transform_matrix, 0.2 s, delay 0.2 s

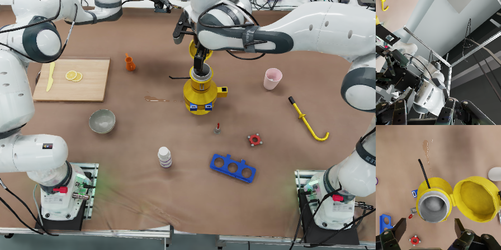R 398 -16 303, 0 0 -100, 96 -27 0, 84. L 544 72 465, -54 -82 18, 62 -24 75, 52. Camera -285 17 1158, 44 2 -90, 3 -100 -1
right matrix: 0.268 0.964 -0.003 0.398 0.964 -0.268 -0.004 -0.016 -0.005 -0.002 -1.000 0.303; gripper: 0.084
left matrix: 0.571 0.620 -0.538 0.544 -0.517 -0.238 -0.822 0.072 -0.638 0.747 0.184 0.465; gripper: 0.052

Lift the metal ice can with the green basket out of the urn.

right matrix: 0.268 0.963 -0.002 0.402 0.963 -0.268 -0.004 -0.012 -0.005 -0.001 -1.000 0.274
left matrix: 0.571 0.620 -0.538 0.544 -0.516 -0.239 -0.823 0.072 -0.639 0.747 0.184 0.465
